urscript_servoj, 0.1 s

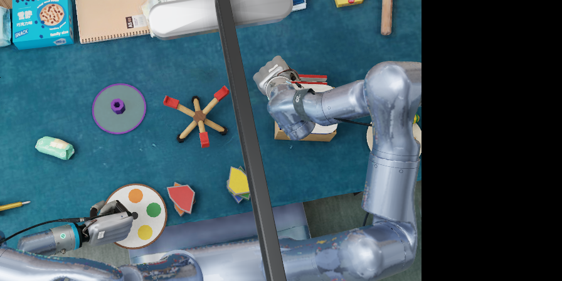R joints 95 -58 9 -113 52 51 -95, 379 -186 167, -37 -24 -90, 88 24 -42, 31, tips -10 101 120, -23 124 146, -30 85 92, -45 83 82, -60 78 70. L joints -27 -63 12 -89 145 59 68, 206 259 69, 65 8 -76, -24 -92 -30, 32, tips -2 92 117, 16 119 144, 19 66 66, 34 65 59, 50 71 53. Camera -5 43 1221, 28 -4 -96, -15 -99 0
servoj([1.6540, -1.0059, 0.1487, -1.9783, 0.9096, 0.8945, -1.6663]) # right
rq_move(172) # right
set_thumb([-0.010, 0.101, 0.120]) # right
set_index([-0.023, 0.124, 0.146]) # right
set_middle([-0.030, 0.085, 0.092]) # right
set_ring([-0.045, 0.083, 0.082]) # right
set_little([-0.060, 0.078, 0.070]) # right
servoj([-0.4760, -1.0960, 0.2166, -1.5581, 2.5372, 1.0323, 1.1886]) # left
rq_move(169) # left
set_thumb([-0.002, 0.092, 0.117]) # left
set_index([0.016, 0.119, 0.144]) # left
set_middle([0.019, 0.066, 0.066]) # left
set_ring([0.034, 0.065, 0.059]) # left
set_little([0.050, 0.071, 0.053]) # left

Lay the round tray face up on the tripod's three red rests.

rq_move(156) # right
servoj([-0.3924, -1.0845, 0.2238, -1.5529, 2.6331, 1.0013, 1.4069]) # left
rq_move(179) # left
